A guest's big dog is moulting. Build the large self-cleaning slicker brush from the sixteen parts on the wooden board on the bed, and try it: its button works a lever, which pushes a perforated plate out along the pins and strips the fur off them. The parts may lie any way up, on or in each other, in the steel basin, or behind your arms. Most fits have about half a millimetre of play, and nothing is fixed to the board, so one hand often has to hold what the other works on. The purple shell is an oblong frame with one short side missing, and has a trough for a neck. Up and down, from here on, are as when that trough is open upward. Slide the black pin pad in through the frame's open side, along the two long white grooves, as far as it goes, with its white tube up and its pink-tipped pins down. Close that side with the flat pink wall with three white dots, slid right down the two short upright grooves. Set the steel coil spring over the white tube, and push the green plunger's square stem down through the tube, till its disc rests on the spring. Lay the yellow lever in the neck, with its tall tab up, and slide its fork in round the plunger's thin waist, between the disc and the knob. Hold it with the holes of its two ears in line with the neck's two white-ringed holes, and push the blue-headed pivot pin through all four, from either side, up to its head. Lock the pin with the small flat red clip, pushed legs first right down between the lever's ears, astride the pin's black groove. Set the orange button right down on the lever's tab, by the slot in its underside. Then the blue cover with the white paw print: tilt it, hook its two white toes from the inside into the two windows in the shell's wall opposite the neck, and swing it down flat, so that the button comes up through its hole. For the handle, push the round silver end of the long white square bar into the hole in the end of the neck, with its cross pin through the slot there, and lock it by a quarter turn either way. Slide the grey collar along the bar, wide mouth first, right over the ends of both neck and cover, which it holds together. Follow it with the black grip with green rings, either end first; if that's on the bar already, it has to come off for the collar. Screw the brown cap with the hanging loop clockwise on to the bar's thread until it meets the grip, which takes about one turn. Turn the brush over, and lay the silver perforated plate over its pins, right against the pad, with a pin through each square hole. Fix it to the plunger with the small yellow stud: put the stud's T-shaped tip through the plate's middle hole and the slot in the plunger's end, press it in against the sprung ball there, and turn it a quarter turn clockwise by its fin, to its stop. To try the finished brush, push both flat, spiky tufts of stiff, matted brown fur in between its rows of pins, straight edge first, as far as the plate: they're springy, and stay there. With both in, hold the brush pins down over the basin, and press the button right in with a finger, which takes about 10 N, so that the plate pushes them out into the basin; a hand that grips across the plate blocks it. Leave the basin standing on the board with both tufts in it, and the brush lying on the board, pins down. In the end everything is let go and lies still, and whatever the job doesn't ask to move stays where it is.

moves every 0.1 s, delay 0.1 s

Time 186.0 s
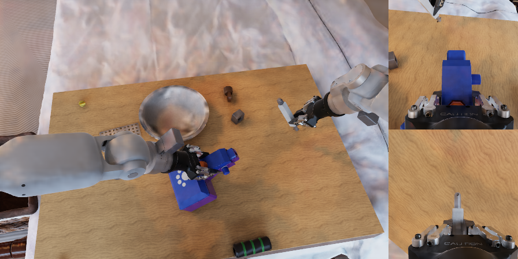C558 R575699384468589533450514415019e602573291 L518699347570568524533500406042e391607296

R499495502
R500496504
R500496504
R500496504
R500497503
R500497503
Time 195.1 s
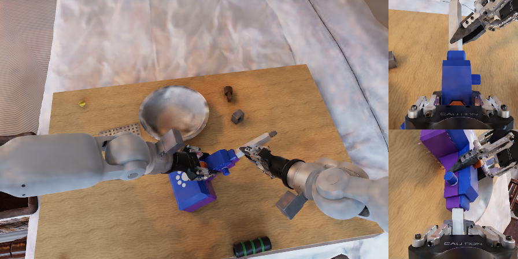C558 R534688352455565561444426537019e629588264 L518700346570568524532500405042e391607296

R499498501486509494490
R499499502485509494490 L500499502
R499498502485508494490 L499499502
R499498502486508494490 L499499502
R499498502486508494490 L500499502
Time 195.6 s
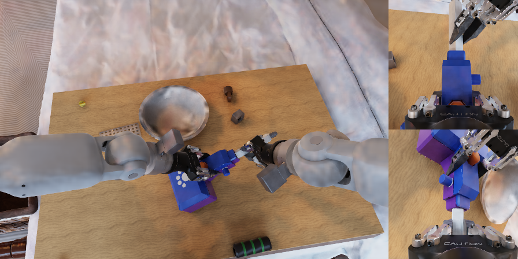C558 R534689351472584545447447566019e620579274 L518700346570568523532500405042e391607296

R499499503485508494490 L499499502
R499499503485508494490 L499500502
R499499503485508494490 L499500502
R499499502485509495490 L499500502
R498499502485509495490 L499500502
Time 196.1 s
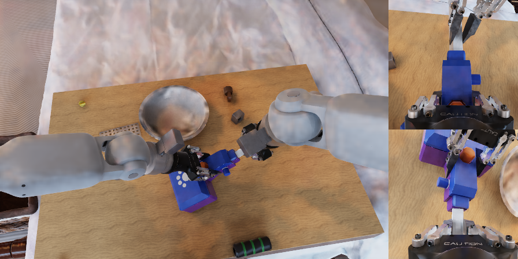C558 R535688351487597522455474585019e607573285 L518699346570568523532500405042e391607296

R498500502485509494490 L499501501
R498500502485509494490 L499501501
R498500502484509495490 L499501501
R498500502491505497490
R498500502
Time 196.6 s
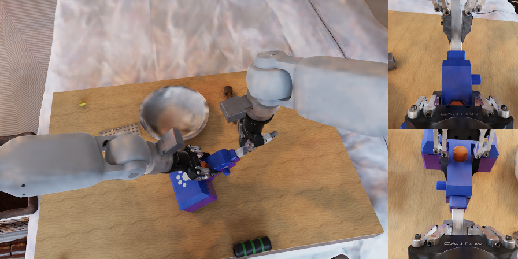C558 R535688351497600498467500594019e595571295 L518699347570568524533500405042e391607296

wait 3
R500500500
R502499501
R504498501
R505498502
R505498502
R500500500
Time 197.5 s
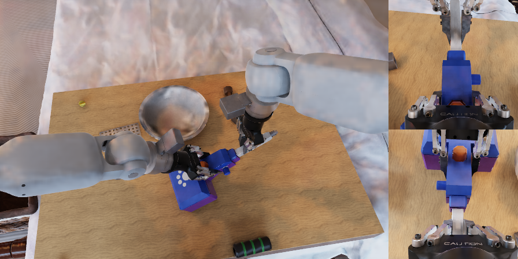C558 R535688351497600498467501594019e594572296 L518699347570568524532500405042e391607296

hold
hold
hold
hold
R501500500500500500514
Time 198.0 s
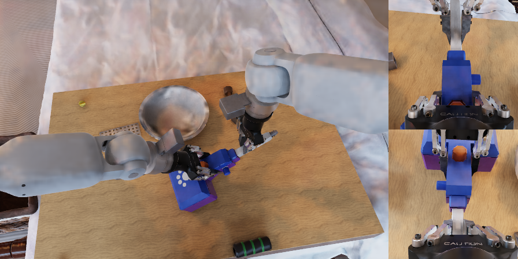C558 R535688351497600498467501594019e594572295 L518699347570568524532500405042e391607296

R501500500500500500513
R501500501500500500510
hold
hold
hold
